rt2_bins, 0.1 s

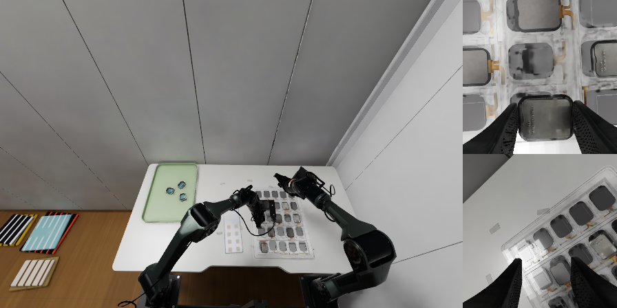R 397 -208 197, 53 6 -85, -49 -79 -37, 39. L 309 -114 42, -1 -41 -91, -100 2 0, 42. Camera -78 52 977, 65 0 -76, 1 -100 1

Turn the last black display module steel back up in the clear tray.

0 128 128 128 128 128 128 157 129 128 126 128 128 128 177
